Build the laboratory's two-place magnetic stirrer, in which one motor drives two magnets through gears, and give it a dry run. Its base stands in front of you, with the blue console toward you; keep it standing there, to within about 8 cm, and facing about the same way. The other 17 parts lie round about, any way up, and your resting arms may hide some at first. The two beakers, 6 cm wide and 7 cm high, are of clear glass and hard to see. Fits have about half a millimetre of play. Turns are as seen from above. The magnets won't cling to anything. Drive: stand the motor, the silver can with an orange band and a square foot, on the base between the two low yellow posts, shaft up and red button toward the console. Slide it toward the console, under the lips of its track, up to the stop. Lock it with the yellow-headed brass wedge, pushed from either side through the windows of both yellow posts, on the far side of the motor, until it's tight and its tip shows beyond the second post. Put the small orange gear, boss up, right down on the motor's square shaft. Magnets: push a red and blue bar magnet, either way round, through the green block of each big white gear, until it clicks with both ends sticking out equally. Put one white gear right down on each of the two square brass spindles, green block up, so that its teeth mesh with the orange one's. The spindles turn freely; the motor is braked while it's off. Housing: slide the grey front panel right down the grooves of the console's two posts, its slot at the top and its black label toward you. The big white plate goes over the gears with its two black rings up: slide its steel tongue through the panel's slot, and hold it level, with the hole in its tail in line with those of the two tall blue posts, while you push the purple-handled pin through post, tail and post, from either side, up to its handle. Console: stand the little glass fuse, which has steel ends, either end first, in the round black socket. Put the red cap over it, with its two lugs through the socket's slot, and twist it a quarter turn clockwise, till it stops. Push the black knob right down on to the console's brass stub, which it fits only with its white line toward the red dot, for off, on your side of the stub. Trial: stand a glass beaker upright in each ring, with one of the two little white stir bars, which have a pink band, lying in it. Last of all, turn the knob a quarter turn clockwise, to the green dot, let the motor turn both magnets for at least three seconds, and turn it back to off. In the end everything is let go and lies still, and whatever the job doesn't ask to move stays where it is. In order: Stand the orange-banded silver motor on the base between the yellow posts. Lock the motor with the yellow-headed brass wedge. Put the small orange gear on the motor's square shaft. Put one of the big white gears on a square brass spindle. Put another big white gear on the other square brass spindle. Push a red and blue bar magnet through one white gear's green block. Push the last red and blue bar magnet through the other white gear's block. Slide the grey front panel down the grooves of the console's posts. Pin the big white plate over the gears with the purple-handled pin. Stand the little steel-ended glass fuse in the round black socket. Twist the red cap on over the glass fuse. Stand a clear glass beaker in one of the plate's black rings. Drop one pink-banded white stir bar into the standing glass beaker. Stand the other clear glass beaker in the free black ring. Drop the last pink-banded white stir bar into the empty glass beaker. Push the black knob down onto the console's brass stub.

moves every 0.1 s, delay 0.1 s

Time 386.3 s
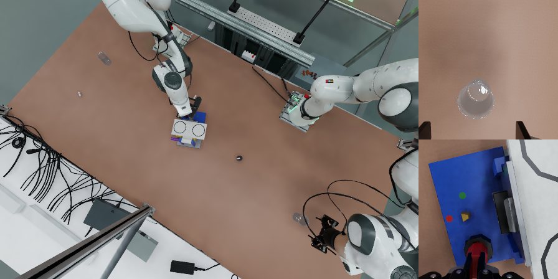C579 R465725337498600501456500410009e418591422 L628708182500600500448500415089e642589289

R499499500499547498491
R499498500499547498491
R499498500499547498491
R499498500499548498491
R499498500499548498491
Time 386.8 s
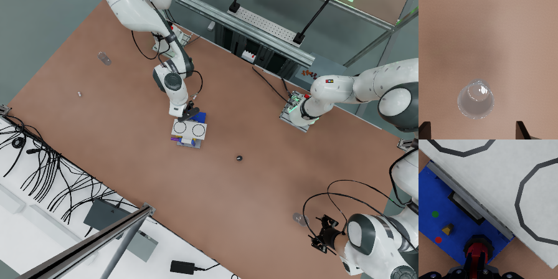C579 R465725337498600502412499452009e421591422 L628708182500600500448500415089e642589289

R499497500498548498491
R499497500498548498491
R499497500498536498491
R499497500498525498491
R499497500498517498491
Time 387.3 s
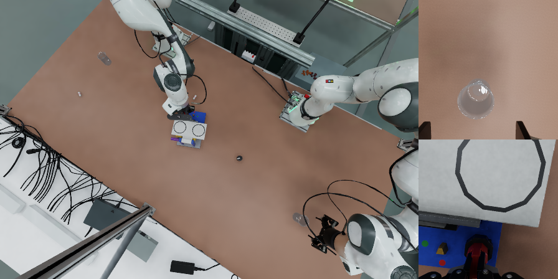C579 R465725337498600502400498506009e424590423 L628708182500600500448500415089e642589289

R499497500498514498491
R499497500498512497491
R499497500498512497491
R499498500498512497491
R499497501498512498492
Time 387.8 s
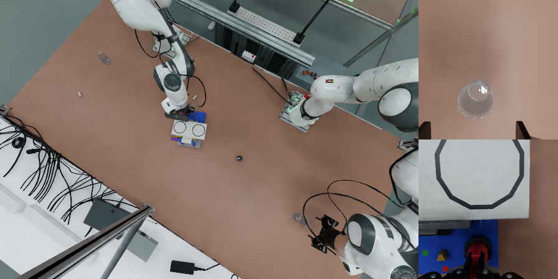C579 R465725337498600502402498522009e424590423 L628708182500600500448500415089e642589289

R500500500500500500491
R500500500500500500491
R500499500
R499498501
R499497501
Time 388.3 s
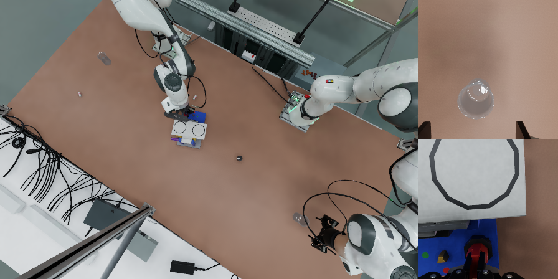C579 R465725336497600502403497525009e425590423 L628708182500600500448500415089e642589289

R499497502
R499497502
R499497502500500499514
R499497502500500499514
R499497502500500499514
R499497502500500499507
